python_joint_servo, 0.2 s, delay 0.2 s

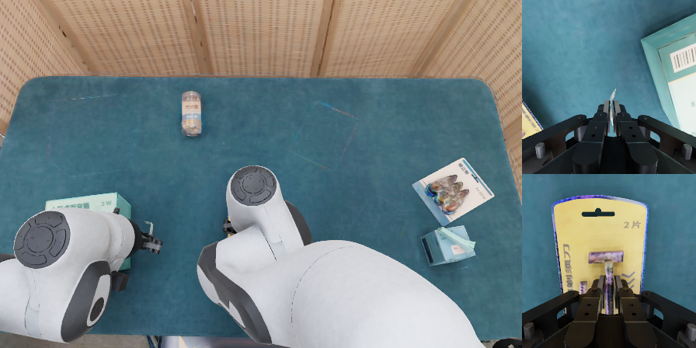R joints 29 18 4 -137 1 155 -17, 420 24 59, -1 3 -100, 6 -100 -3, 10. L joints -19 -13 24 -169 10 169 143, 377 249 125, 21 -4 -98, 21 98 0, 4. Camera 245 -13 876, 37 3 -93, 9 -100 0
right.servo_j([0.512, 0.308, 0.061, -2.397, 0.025, 2.711, -0.301])
right.gripper.move(0.010)
left.servo_j([-0.335, -0.230, 0.423, -2.957, 0.167, 2.949, 2.490])
left.gripper.move(0.004)

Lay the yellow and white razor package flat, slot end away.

right.servo_j([0.554, 0.406, 0.020, -2.373, -0.025, 2.783, -0.239])
right.gripper.move(0.000)
left.gripper.move(0.000)
